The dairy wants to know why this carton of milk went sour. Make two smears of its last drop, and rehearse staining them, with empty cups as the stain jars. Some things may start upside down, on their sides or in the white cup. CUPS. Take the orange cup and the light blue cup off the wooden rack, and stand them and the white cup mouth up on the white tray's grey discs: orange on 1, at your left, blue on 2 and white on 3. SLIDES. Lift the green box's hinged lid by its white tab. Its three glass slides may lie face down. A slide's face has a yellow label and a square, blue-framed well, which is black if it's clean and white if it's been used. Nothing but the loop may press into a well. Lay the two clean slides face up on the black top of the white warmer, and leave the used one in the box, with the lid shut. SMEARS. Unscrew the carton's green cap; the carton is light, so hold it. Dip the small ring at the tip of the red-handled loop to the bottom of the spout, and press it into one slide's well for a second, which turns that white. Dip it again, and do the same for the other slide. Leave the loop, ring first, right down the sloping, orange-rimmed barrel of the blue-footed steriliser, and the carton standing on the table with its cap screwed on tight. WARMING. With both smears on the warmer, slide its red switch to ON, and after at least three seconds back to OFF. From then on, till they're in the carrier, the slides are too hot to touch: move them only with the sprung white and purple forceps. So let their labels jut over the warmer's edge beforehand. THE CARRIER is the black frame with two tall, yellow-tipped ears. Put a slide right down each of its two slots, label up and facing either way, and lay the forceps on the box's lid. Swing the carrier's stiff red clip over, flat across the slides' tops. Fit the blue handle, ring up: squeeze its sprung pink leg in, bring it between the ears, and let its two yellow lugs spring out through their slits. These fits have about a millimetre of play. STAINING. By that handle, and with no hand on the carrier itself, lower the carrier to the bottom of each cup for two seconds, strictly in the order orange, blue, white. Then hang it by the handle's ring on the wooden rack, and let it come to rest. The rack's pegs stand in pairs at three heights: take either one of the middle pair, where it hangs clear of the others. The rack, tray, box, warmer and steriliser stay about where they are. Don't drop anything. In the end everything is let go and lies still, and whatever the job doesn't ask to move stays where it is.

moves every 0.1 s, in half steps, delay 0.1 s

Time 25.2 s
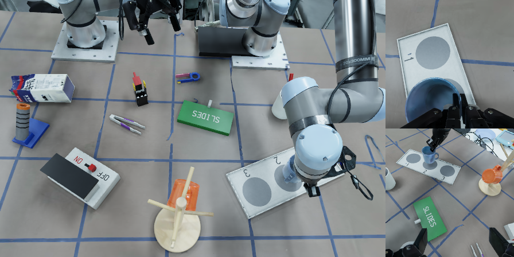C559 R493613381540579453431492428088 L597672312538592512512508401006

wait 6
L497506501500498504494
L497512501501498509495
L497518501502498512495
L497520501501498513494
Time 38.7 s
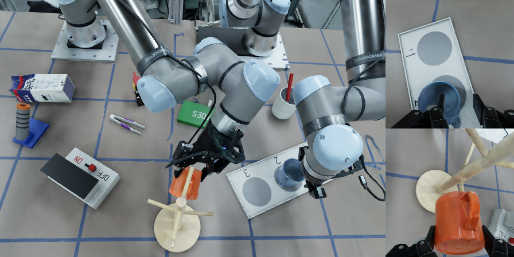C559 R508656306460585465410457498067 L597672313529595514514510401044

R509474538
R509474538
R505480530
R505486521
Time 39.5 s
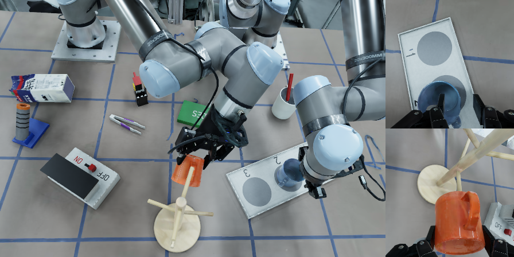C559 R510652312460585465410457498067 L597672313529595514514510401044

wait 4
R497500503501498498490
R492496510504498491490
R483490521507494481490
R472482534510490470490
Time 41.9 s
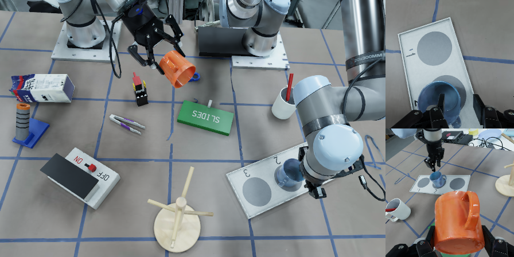C559 R499623371563565458428527436067 L597672313529595514514510401044

R501496520493494495490
R499498508
hold
hold
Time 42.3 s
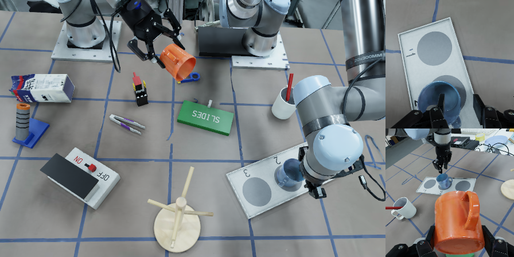C559 R499623375566562458431527432067 L597672313529595514514510401044

hold
hold
hold
hold
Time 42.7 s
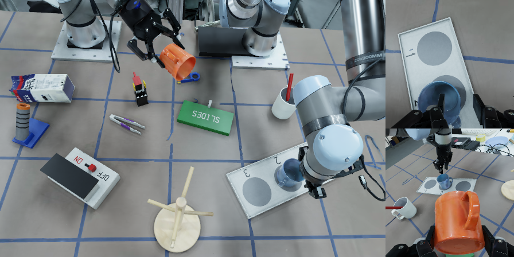C559 R498622375566562458432527432067 L597672313529595514514510401044

L493500502501502503500
L474500507507508509500
L446500517516518519500
L410496533526528532500
L371488548536538544500
L338478567544548558500
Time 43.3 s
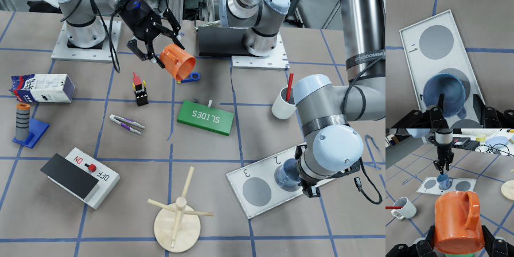C559 R498623375566562458432527432067 L591672314523596518507517402044

L307462585550554569500
L284440602552558581500
L268416615553558590500
L318428591540544572500
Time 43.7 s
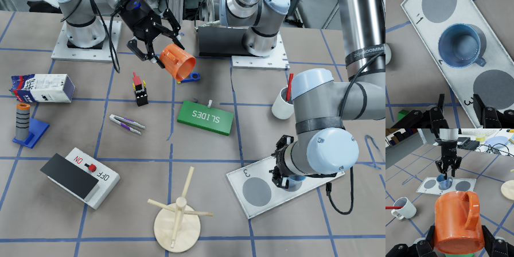C559 R498623375566562458432527432067 L570668324503594534479534408044

L313408598539540576500
L310388601537536579500
L294362608538534588500
L337384586530526570500
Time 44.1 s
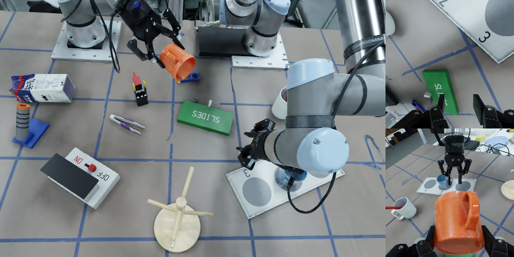C559 R498623375566562458432527432067 L546657336481584551451537421044

L336370584530522572500
L342362579528516571500
L339350576524512574500
L345348570523508572500
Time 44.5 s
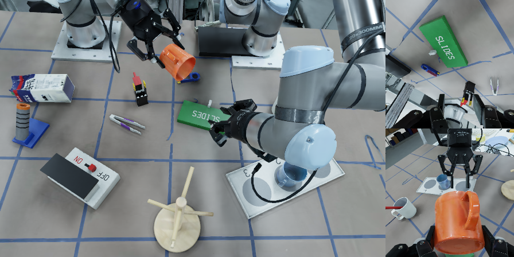C559 R498623375566562458432527432067 L525641346463567564433528432044

L362358560520504564500
L387380546515502553500
L418410532511500539500
L447442520508500524500
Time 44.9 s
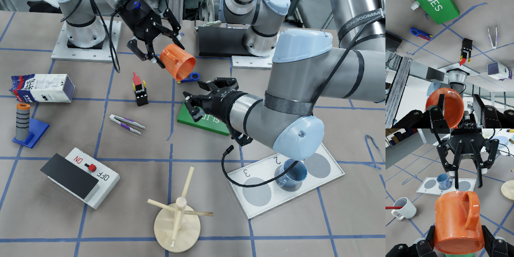C559 R498623375566562458432527432067 L509624354449549570425514435044

L470468512503500514500
L483484504502500507500
L491494501
L496498500
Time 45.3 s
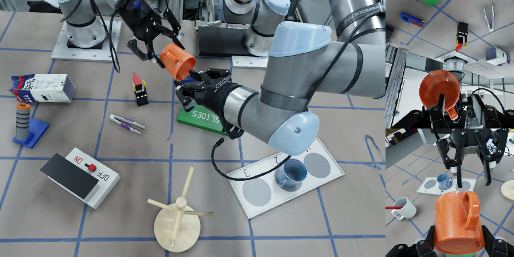C559 R498623375566562458432527432067 L504618356445544571424509435044

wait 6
L495506507
L489510513501500498500
L484514518
L486512518501500496500
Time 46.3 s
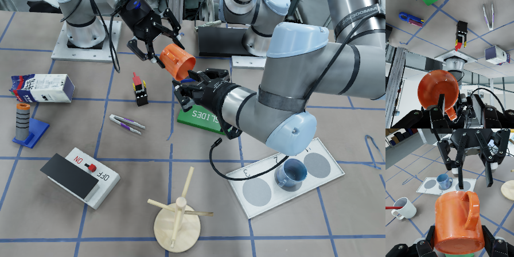C559 R498622375566562458432527432067 L502619357445543571424509436044

L486510518
L486510518
L486510518
L486510518
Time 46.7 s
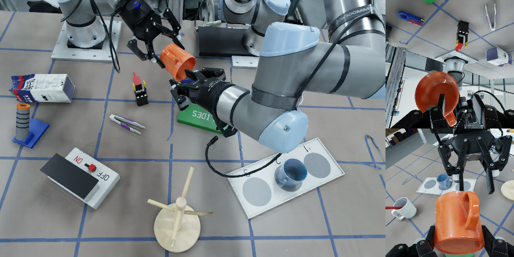C559 R498622375566562458432527432067 L501621358445544571424510436044

L487510516
L490508515
L490508515
L490506513
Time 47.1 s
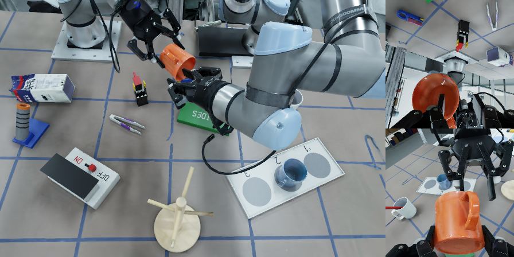C559 R498622375566562458432527432067 L499622360445544572424511436044

L491506512
L491504512
L494502509
L494502509
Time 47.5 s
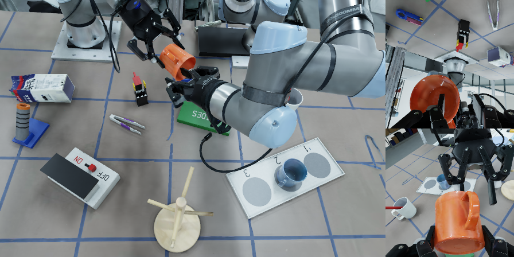C559 R498622375566562458432527432067 L498623362445544572424511436044

L495502507
L495502507
L495502507
L497502507
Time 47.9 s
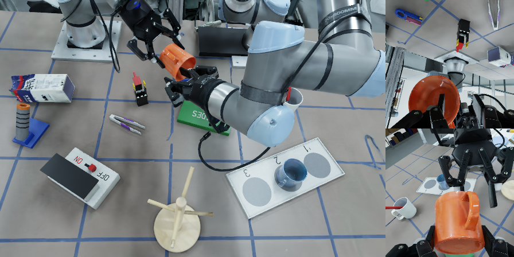C559 R498622375566562458432527432067 L498623362445544572424511436044

L496502509
L496502509
L494502509
L495502507
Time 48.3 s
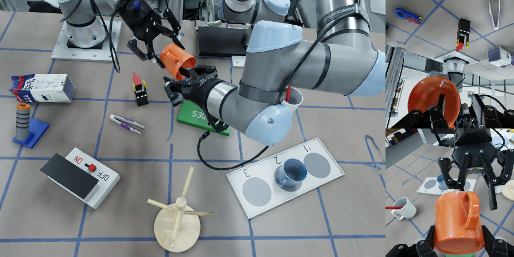C559 R498623375566562458432527432067 L497624363445544572424511436044

L495502507
L495502507
L495502507
L498500506
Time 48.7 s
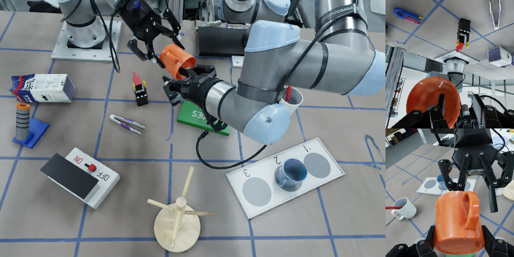C559 R498623375566562458432527432067 L497624364445544572424511436044

L498500506
hold
hold
hold
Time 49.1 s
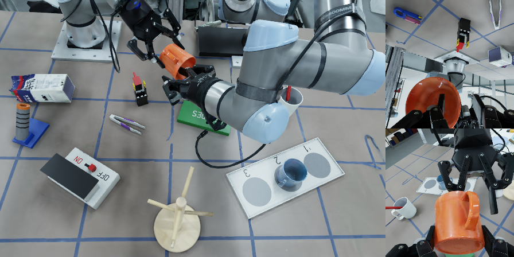C559 R498623375566562458432527432067 L496624364445544571424511436044

L500498500501500498460
L500500500501500498460
L500500500501500498460
hold
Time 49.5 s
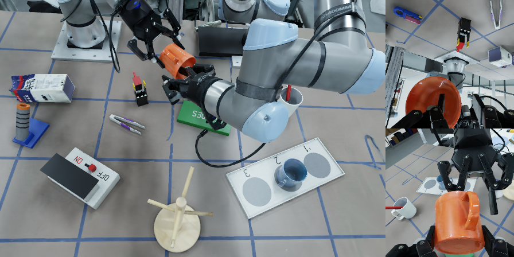C559 R498623375566562458432527432067 L496624365445544571424511436039

L501500498500500500467
L501500498500500500483
L501500498500500500493
L501500498500500500493
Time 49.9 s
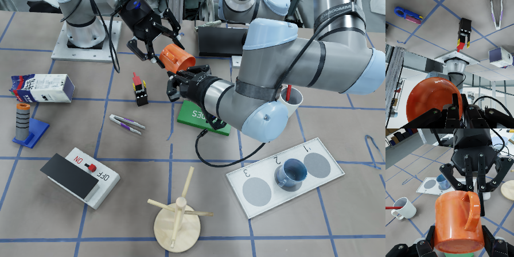C559 R498622374566562457432527432067 L496624365446544572424511436007

L501500498500500500493
hold
R502500501502500501522
R502500501502500501522
R502500501502500501522
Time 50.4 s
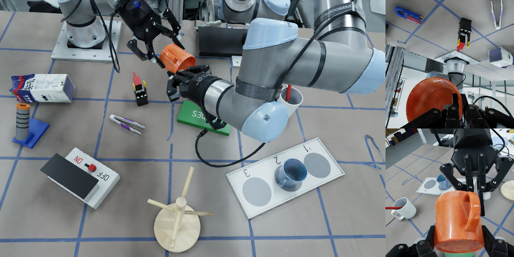C559 R498622374566562457432527432067 L496624365446544572424512436007

R501500503500500500522
R491492505500500500520
R483484510
R480482512
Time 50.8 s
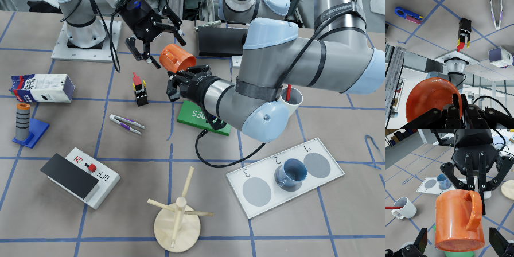C559 R498622375566562458432527432088 L496624365446544572424511436007

R474480516
R474476518
R471474519
R469472520
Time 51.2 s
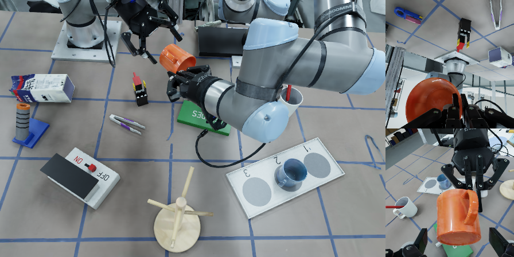C559 R495619377566562458432527432088 L496624364446544572424511436007

R469472520
R468472522
R474478516
R483486510
